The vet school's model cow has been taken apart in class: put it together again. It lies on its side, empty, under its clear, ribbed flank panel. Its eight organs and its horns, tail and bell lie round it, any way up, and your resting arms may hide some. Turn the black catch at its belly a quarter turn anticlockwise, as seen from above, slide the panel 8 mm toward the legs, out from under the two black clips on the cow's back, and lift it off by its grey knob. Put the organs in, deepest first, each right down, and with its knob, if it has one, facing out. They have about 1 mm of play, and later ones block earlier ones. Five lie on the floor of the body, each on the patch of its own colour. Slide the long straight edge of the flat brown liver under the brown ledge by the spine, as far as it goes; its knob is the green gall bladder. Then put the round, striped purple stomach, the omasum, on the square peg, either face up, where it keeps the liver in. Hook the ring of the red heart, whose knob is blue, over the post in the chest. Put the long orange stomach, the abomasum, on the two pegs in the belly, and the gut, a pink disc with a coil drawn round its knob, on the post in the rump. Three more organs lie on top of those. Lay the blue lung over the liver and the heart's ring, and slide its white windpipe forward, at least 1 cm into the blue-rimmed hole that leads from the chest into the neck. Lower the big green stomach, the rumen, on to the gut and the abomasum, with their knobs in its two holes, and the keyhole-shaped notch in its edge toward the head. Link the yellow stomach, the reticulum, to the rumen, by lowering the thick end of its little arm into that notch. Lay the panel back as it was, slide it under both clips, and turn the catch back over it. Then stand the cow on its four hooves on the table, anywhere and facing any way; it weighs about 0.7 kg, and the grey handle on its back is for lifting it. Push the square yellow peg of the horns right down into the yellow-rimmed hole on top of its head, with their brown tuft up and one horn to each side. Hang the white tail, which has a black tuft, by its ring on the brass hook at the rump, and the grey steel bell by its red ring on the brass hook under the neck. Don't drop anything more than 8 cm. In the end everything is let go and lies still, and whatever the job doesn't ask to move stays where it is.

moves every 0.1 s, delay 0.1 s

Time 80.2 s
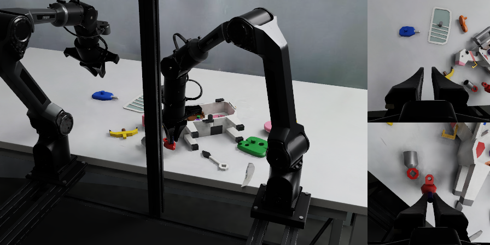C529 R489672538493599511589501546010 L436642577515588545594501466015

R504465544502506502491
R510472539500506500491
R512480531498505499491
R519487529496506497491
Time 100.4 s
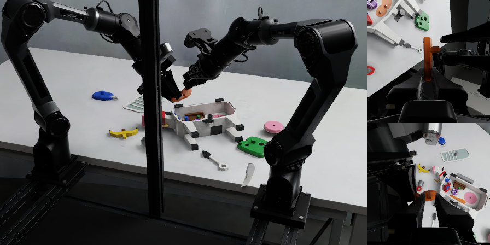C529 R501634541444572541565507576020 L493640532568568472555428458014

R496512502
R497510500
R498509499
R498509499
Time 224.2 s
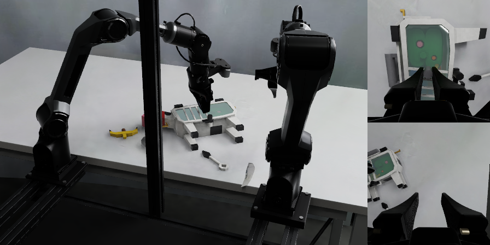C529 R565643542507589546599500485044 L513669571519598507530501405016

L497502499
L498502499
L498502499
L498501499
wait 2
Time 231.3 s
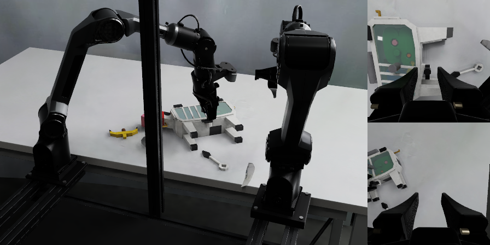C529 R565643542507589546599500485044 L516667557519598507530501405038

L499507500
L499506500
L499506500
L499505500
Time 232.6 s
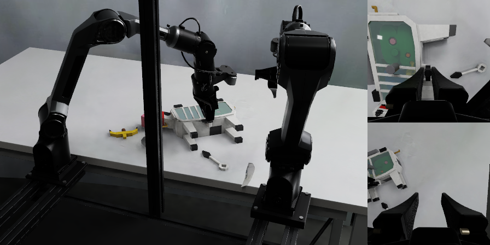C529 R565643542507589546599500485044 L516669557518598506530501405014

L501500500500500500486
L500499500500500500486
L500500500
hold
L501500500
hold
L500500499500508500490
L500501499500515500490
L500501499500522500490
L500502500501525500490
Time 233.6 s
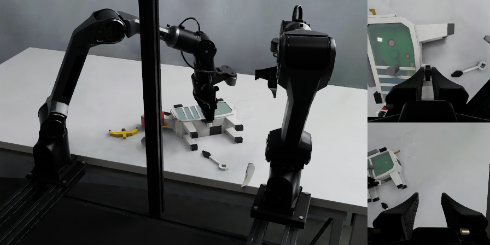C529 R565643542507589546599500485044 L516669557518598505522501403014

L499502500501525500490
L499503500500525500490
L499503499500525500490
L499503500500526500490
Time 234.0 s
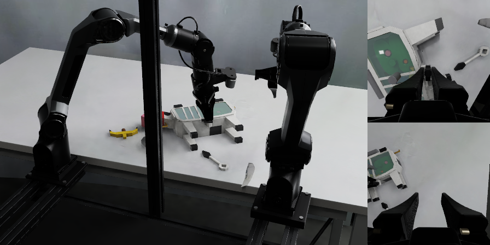C529 R565643542507589546599500485044 L516669557519598500496501400014

L499503500500525500490
L498503500500525500490
L498503500500525500490
L498503499500525500490
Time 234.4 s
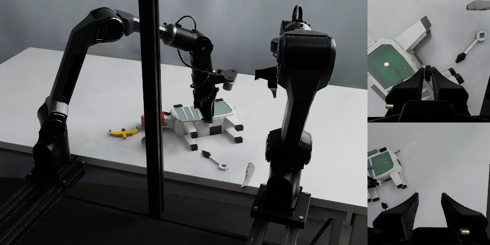C529 R565643542507589546599500485044 L516669557518598495469501405014

L498503499500524500490
L498503499500524501490
L498503500500524501490
L498503500500525501490
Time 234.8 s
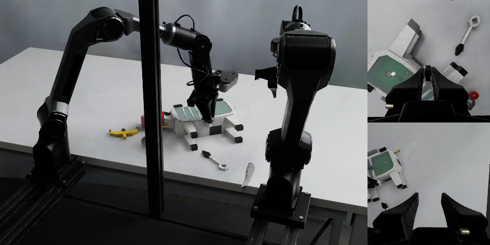C529 R565643542507589546599500485044 L516669557517598491446501416014

L498503500500525501490
L498503500500526501490
L497503500500525501490
L497503501500525501490
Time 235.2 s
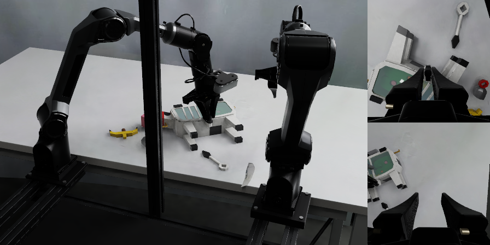C529 R565643542507589546599500485044 L515669557514598487426502433014

L497503501500525502490
L497502500500526502490
L497502500500526502490
L497502501500526501490
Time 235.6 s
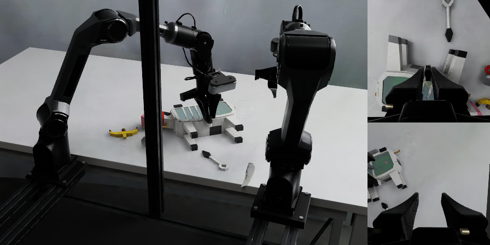C529 R565643542507589546599500485044 L515669557510598484411501455014

L497502501500518501490
L497502501500510501490
L497502501499505501490
L497502501499503501490
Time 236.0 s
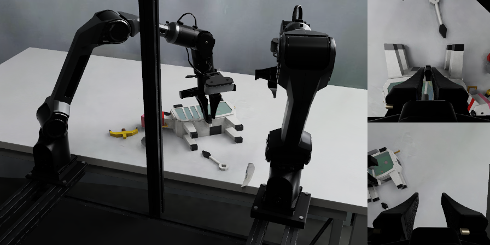C529 R565643542507589546599500485044 L515669557507598482405501470014

L497502501
L498502501
L498501500
hold
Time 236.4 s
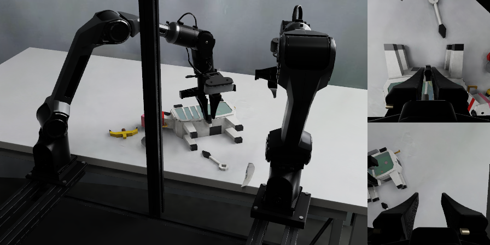C529 R565643542507589546599500485044 L515669557506598482404501471014

hold
hold
hold
hold
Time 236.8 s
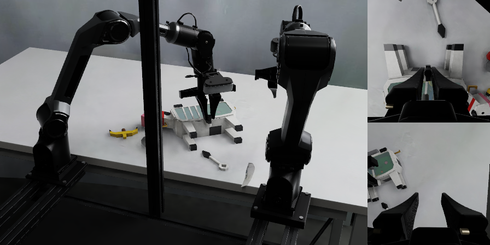C529 R565643542507589546599500485044 L515669557506598482404501473014

hold
L500501501500500500515
L500501500500500500515
L500501500500499500511
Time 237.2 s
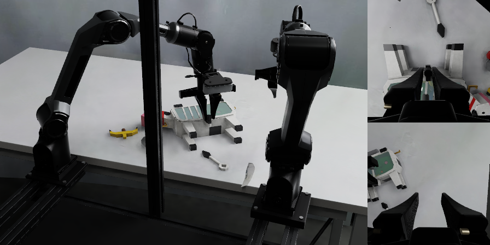C529 R565643542507589546599500485044 L515669557505598481403501474022

L501497499
L501496499
L501497499
L500485502500495499500
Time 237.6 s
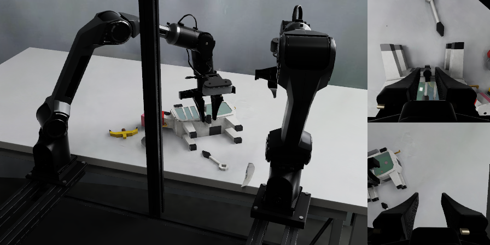C529 R565643542507589546599500485044 L515670557505598481403500475028

L500474505499492498500
L500474511498486497507
L500478516497481496507
L500485519495478496500
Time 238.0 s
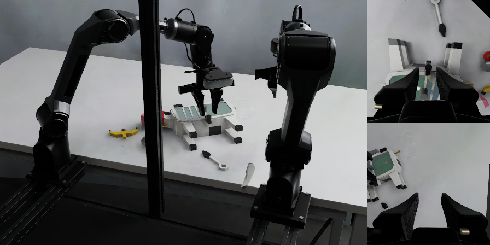C529 R565643542507589546599500485044 L514665559508598481406501465033

L500487519494477495500
L501487519494476495500
L502486519495476494500
L501487519495476494500
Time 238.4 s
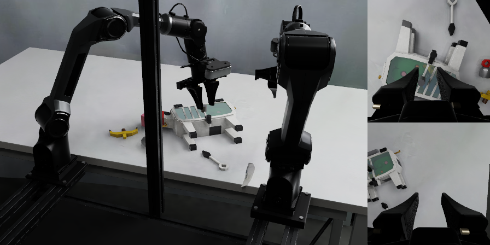C529 R565643542507589546599500485044 L513663566515596479419500442034

L502487520495476494500
L500489520494476494500
L498491520493477495500
L497493519493477495500
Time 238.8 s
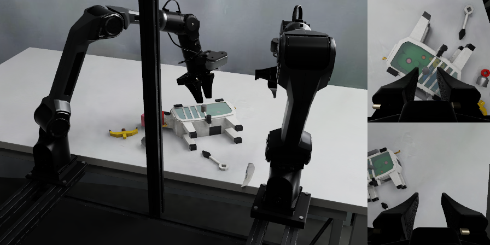C529 R565643542507589546599500485044 L512661572525594478437499422034

L496495518493477496500
L494497517493476497500
L493499517492476497500
L492500516491476497500
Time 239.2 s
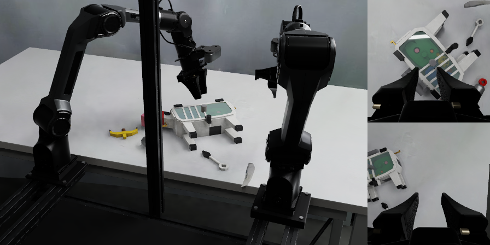C529 R565643542507589546599500485044 L510661578532592479459493409034

L491501515491477498500
L491503515491477498500
L490504514491477499500
L490505514491477499500
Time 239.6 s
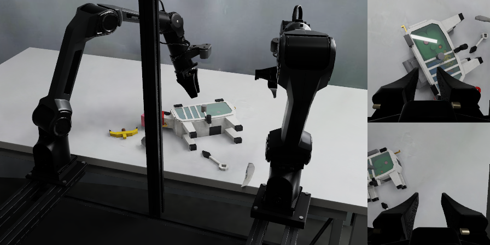C529 R565643542507589546599500485044 L506662583538590479484484403034

L489506514490477499500
L489507513490477499500
L490508512491479499500
L493507509493484499500
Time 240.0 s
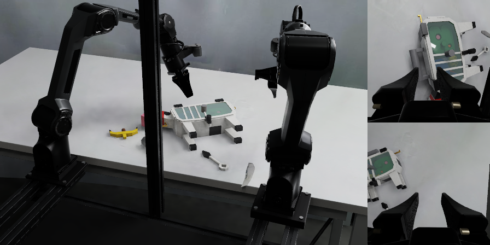C529 R565643542507589546599500485044 L501664588543588480509474404034

L496509506496489499500
L499510504497493499500
L500511503498495499500
L500510503498495499500
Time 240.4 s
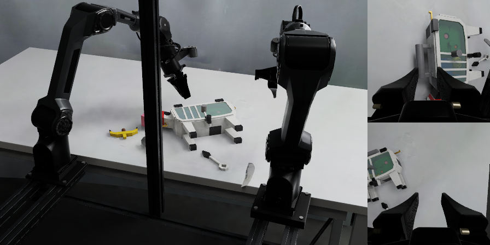C529 R565643542507589546599500485044 L499667590545587481520470407034

L499510503498495499500
L499510503498495499500
L499509503498496499500
L501506502498497499500
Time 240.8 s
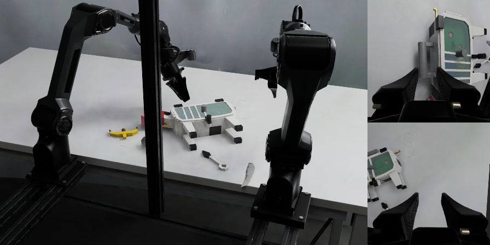C529 R565643542507589546599500485044 L498670590546587482524468408034

L501504502
L502502501
L502501501
L502501501
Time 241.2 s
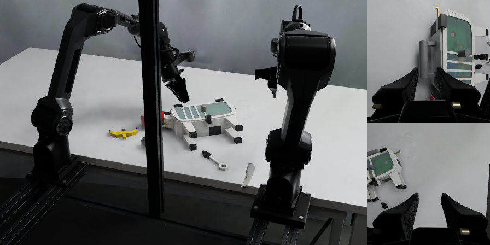C529 R565643542507589546599500485044 L498671590547586482525467409034

L502501501
hold
hold
hold
hold
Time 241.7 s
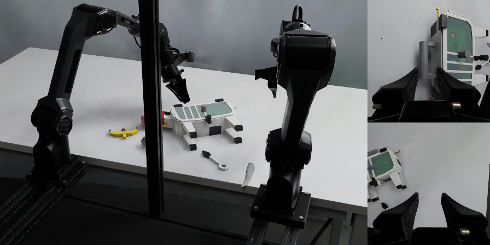C529 R565643542507589546599500485044 L498671591547586481526466409034

hold
L506507502
L511512503
L511512504
L511510502
L512508500
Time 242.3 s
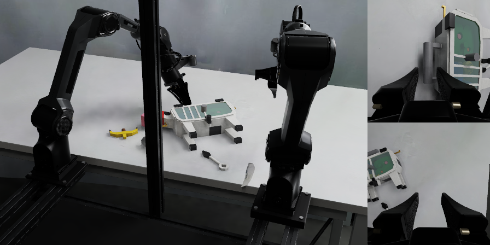C529 R565643542507589546599500485044 L500675592547586482527466410034

L512507499
L510506499
L509505498
L508505498
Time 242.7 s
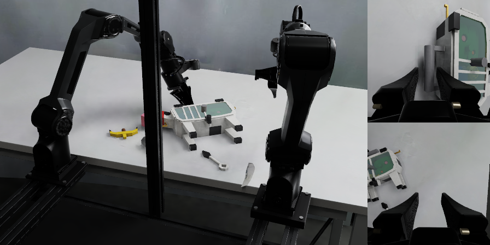C529 R565643542507589546599500485044 L502679592547586482527466410034

L508505498
L508505498
L507503498
L505500498
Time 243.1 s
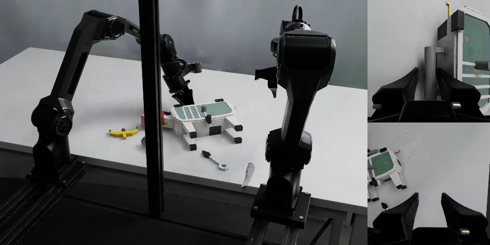C529 R565643542507589546599500485044 L503681592547586482528466410034

L504498499
L504497499
L504497499
L504497499
L503498499
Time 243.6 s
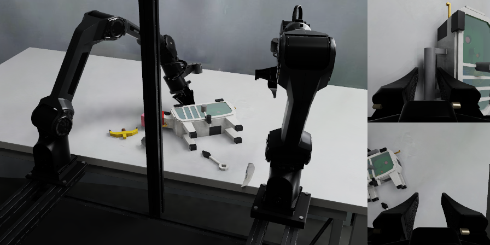C529 R565643542507589546599500485044 L504681592547586482527466410034

L501499499
hold
hold
L500499500500500500465
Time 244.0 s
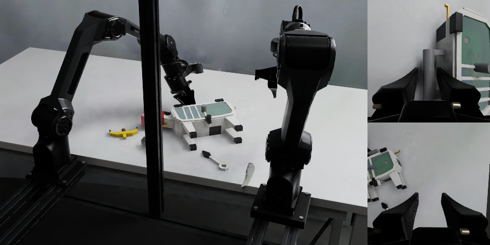C529 R565643542507589546599500485044 L505681591547586482527466410034

L500499500500500500465
L500500500500500500480
L500500500501500500480
L500499500501500500480
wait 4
L502493500503500500490
L503486501505500501490
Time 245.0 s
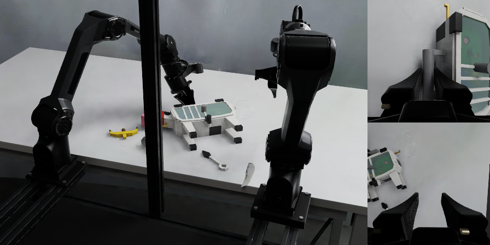C529 R565643542507589546599500485044 L505681591547586482527466410021

L505479501508501502490
L506475502509501502490
L506473502509500501490
L507471503509500501490
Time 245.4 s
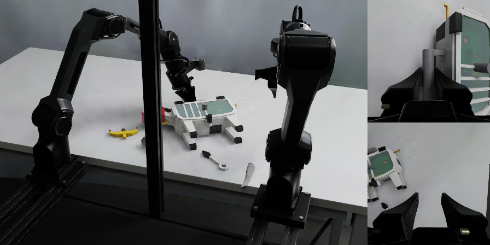C529 R565643542507589546599500485044 L505677591545589488526474407021

L510465504512500501490
L512458505516501502490
L515452507519501502490
L517448509522500502490
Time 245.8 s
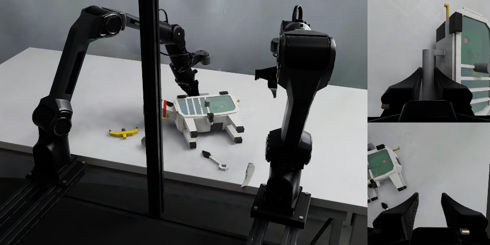C529 R565643542507589546599500485044 L508670591540592498523488404021

L518447511523499501490
L518446512524499501490
L519447513524500501490
L519448513525500500490
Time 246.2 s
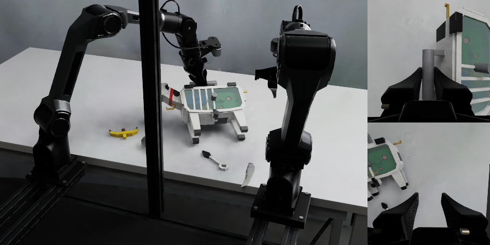C529 R565643542507589546599500485044 L514659592534592518519512403021

L519449513525500500490
L519450513526501499490
L520452513526501499490
L521454513526501498490
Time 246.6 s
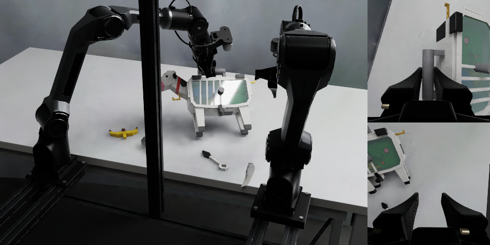C529 R565643542507589546599500485044 L520649594531587539513537408021

L521457513526501498490
L521458513526502498490
L521460514527502498490
L522462514527502498490
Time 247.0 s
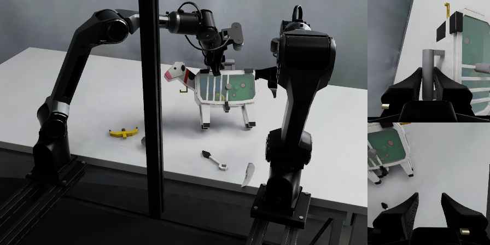C529 R565643542507589546599500485044 L526642595531575558507559420021

L522464514527502498490
L523467513527503498490
L516471511520502497490
L514474511519502497490
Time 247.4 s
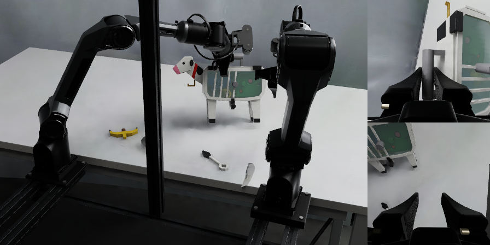C529 R565643542507589546599500485044 L533638597532559574502577437021

L514475510519502497490
L514475509519502497490
L509477507514501497490
L507478507512501497490
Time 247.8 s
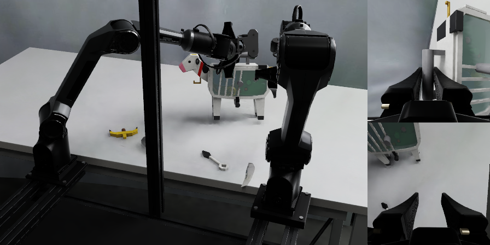C529 R565643542507589546599500485044 L538637599535547581500586449021

L507479507512500498490
L508479506514501498490
L508479506514501498490
L508479507514500497490
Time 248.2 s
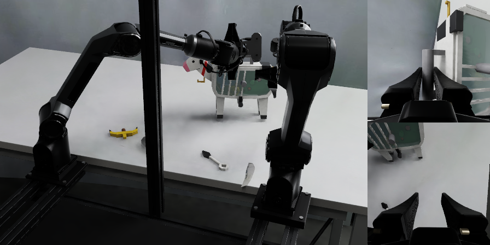C529 R565643542507589546599500485044 L541637600537541583499590457021

L504479506512499497490
L501479506509499498490
L499479506507498498490
L497480506506498498490
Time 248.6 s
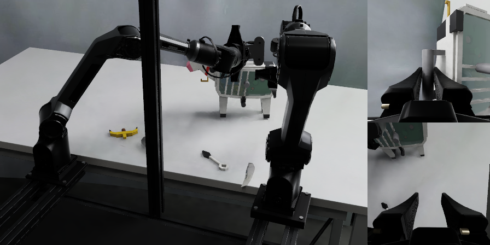C529 R565643542507589546599500485044 L543637600539535585498593463021

L497479506506498498490
L497480506506498498490
L497481505505498498490
L496482505504497498490
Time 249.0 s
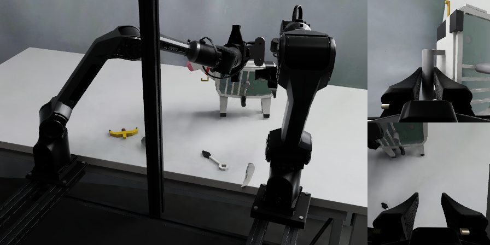C529 R565643542507589546599500485044 L544637600539534586498593464021

L496483504503498497490
L497486503502499498490
L498490502
L498492501
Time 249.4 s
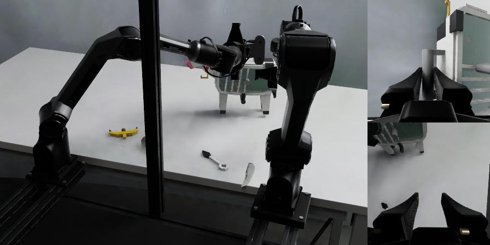C529 R565643542507589546599500485044 L543635601538531587498594467021

L499494500
L499496500
hold
hold
